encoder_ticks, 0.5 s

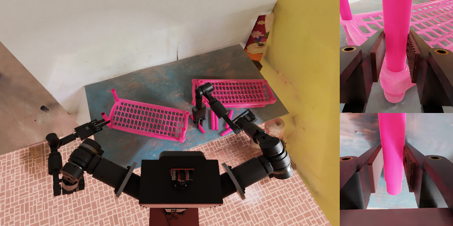R joints -46 84 79 -63 27 111 3, 436 -190 20, -21 -13 -97, 51 -86 0, 22. L joints 96 83 -131 -73 -103 72 96, 433 499 118, 62 -74 -26, -77 -64 0, 22. Camera -196 45 1408, 47 0 -88, 0 -100 0
1523,3009,2945,1335,2355,3307,2088,22,3143,2994,560,1216,879,2864,3146,22

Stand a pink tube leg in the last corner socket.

1523,3009,2945,1335,2355,3307,2088,17,3143,2994,560,1216,879,2864,3146,55
